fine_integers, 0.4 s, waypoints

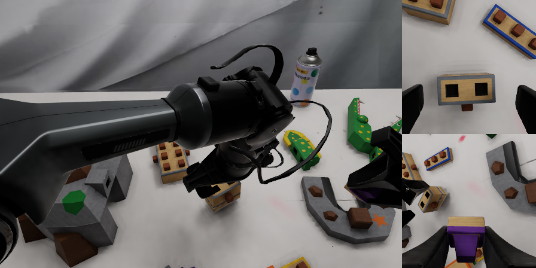R 243 -224 164, 39 48 -78, -27 -75 -60, 31. L 326 -39 90, 32 13 -94, 48 -87 4, 87. Camera 27 -15 471, 73 4 -68, 0 -100 -5
24298,-22395,16430,-24609,5138,-4060,3099,32596,-3868,9046,-29489,-7740,-5429,8739

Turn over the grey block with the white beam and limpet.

24658,-23065,16672,-24774,5194,-4428,1942,32334,-4078,8098,-29374,-7954,-5363,8754
